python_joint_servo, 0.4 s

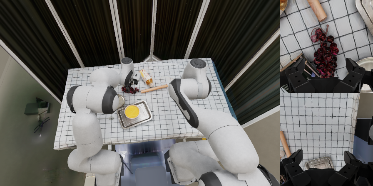R joints 0 -40 -1 -154 1 113 46, 331 -251 305, -1 2 -100, -100 3 1, 85. L joints -9 28 -9 -116 7 143 42, 575 69 72, 0 0 -100, -94 33 0, 83. Camera -85 18 1167, 48 -2 -88, -7 -100 -2
right.servo_j([0.000, -0.700, -0.016, -2.687, 0.015, 1.981, 0.796])
right.gripper.move(0.085)
left.servo_j([-0.153, 0.492, -0.155, -2.017, 0.124, 2.496, 0.732])
left.gripper.move(0.083)

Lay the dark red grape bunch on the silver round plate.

left.servo_j([-0.158, 0.543, -0.144, -2.018, 0.135, 2.547, 0.719])
left.gripper.move(0.078)
